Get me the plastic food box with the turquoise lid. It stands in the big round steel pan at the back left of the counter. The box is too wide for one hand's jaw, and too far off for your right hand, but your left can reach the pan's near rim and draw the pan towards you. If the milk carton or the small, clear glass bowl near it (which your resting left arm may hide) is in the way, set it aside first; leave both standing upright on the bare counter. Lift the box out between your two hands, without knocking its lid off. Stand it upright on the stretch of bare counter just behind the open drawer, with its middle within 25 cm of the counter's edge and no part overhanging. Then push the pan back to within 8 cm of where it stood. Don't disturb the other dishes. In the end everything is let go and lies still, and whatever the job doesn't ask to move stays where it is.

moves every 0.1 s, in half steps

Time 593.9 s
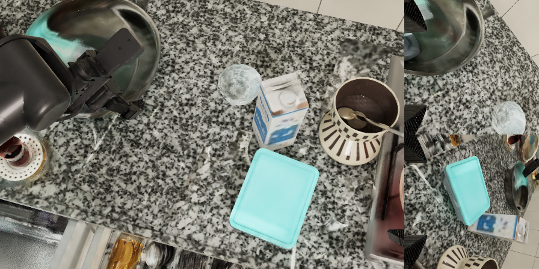C565 R572728299446558562575500566100e615652184 L460730384523584550564526427100e397663295

L502470482
L504488492
L504502494
L504504494
L504504492
L504504492
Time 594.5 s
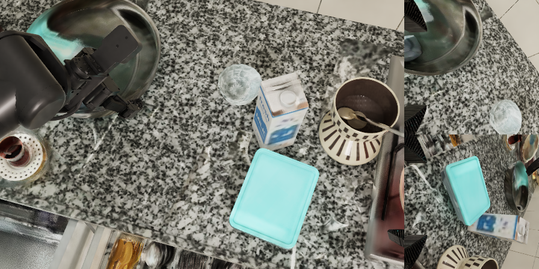C565 R572728299446558562575500566100e615652184 L460727383523583550563526427100e396662294

L502504495
L503504497
L501502497
hold
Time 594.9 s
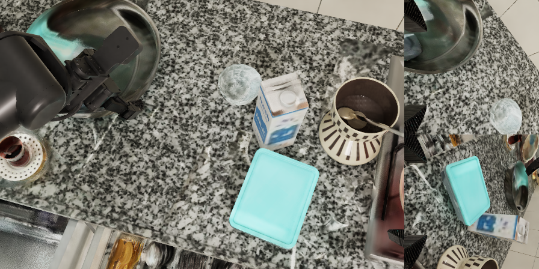C565 R572728299446558562575500566100e615652184 L461727383524584550563525427100e396662294

hold
hold
hold
hold
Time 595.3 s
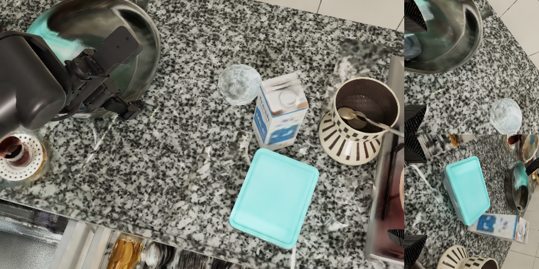C565 R572728299446558562575500566100e615652184 L461727383524584550563525427100e396662294

hold
hold
hold
hold
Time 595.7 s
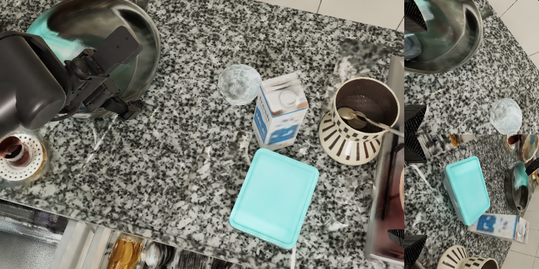C565 R572728299446558562575500566100e615652184 L461727383524584549563525427100e396662294

hold
hold
hold
hold
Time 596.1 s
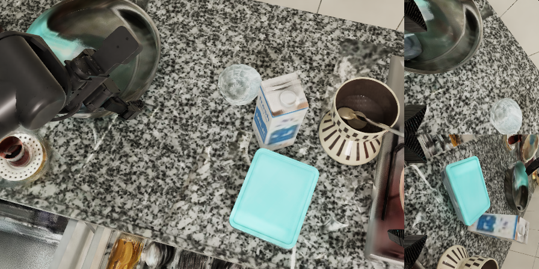C565 R572728299446558562575500566100e615652184 L461727383524584549563525427100e396662294

done
